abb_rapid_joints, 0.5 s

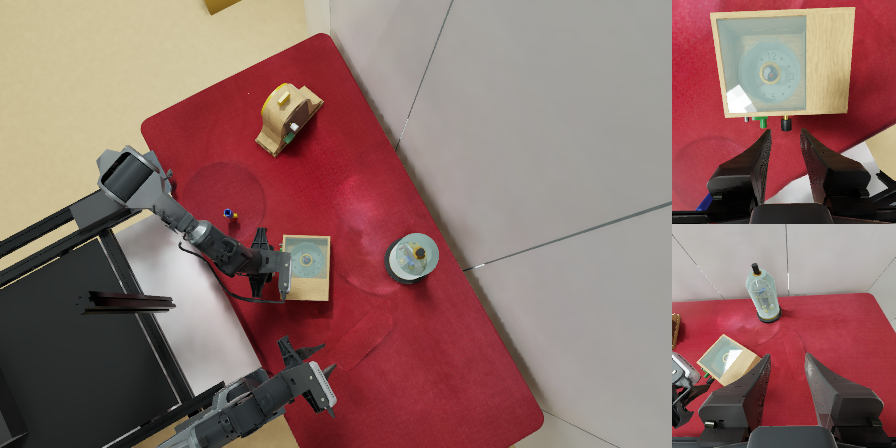R joints 3 35 -32 0 41 0, 213 -302 258, 75 4 -66, 2 -100 -4, 41. L joints -65 112 -72 13 44 -44, 190 -52 96, 21 -12 -97, -51 -86 -1, 36. Camera 283 -223 1397, 8 14 -99, 88 -48 0
T_ROB_R: MoveAbsJ [2.6,35.3,-31.7,0.1,41.4,0.1], vmax, fine, tool0;
T_ROB_R: g_MoveTo 41.1;
T_ROB_L: MoveAbsJ [-65.0,111.6,-72.2,12.6,43.8,-44.2], vmax, fine, tool0;
T_ROB_L: g_MoveTo 36.3;

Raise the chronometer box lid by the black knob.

T_ROB_R: g_MoveTo 42.3;
T_ROB_L: MoveAbsJ [-65.1,113.6,-71.7,13.4,41.6,-45.7], vmax, fine, tool0;
T_ROB_L: g_MoveTo 36.1;
